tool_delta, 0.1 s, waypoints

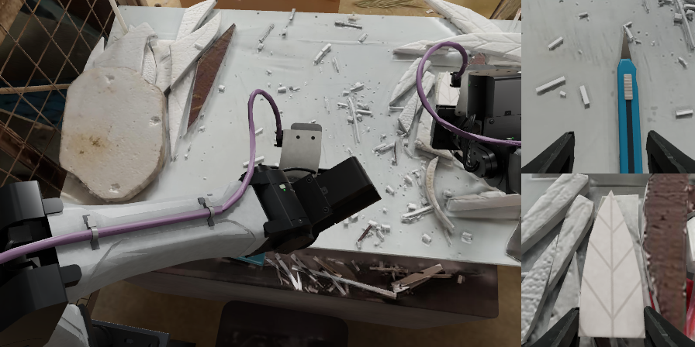R 275 674 365, 6 75 66, 99 0 -10, 39. L 1 620 243, 2 78 62, 100 4 -8, 47. Camera 714, -8 92 38, 100 9 0

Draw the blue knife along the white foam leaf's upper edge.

R494500502499500499493 L507500488498501497501
